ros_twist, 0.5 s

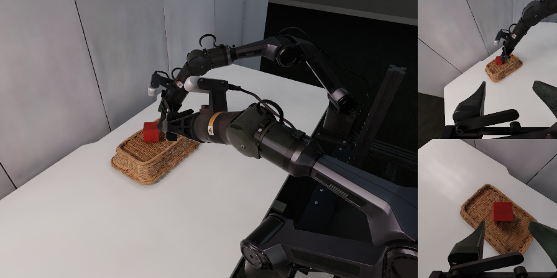R 477 55 156, 43 33 -84, 60 -80 -1, 88. L 242 221 321, 80 -32 -50, -52 -80 -31, 99. Camera -64 626 703, 41 -65 -64, -85 -53 1

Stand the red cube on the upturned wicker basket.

right_twist: {linear: {x: -0.001, y: 0.000, z: 0.012}, angular: {x: 0.00, y: 0.00, z: 0.00}}
right_gripper: {position: 0.089}
left_twist: {linear: {x: 0.000, y: 0.000, z: 0.000}, angular: {x: 0.00, y: 0.00, z: 0.00}}
left_gripper: {position: 0.099}
